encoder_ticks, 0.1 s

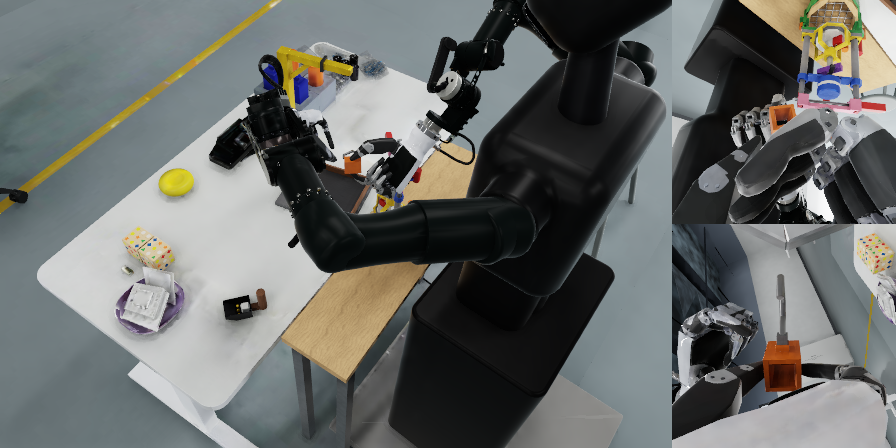R joints 105 -7 -7 103 136 -14 28, 339 139 329, 78 62 -3, -24 26 -94, 25, tips -15 121 192, -16 173 200, -26 128 150, -48 134 143, -69 139 137. L joints -93 53 -6 -80 76 -47 -26, 372 159 361, -59 -47 -66, 70 -70 -13, 35, tips 58 127 192, 60 185 201, 60 135 146, 80 139 136, 101 145 128. Camera -145 775 1143, 40 -48 -78, -77 -64 0
3238,1965,1965,3218,3597,1892,2362,25,-15,121,192,-16,173,200,-26,128,150,-48,134,143,-69,139,137,991,2655,1977,1135,2914,1510,1750,35,58,127,192,60,185,201,60,135,146,80,139,136,101,145,128

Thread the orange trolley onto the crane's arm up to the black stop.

3238,1960,1966,3220,3597,1893,2360,0,-15,121,192,-16,173,200,-26,128,150,-48,134,143,-69,139,137,990,2656,1980,1137,2915,1511,1752,41,58,127,192,60,184,201,60,135,146,80,139,136,101,145,128
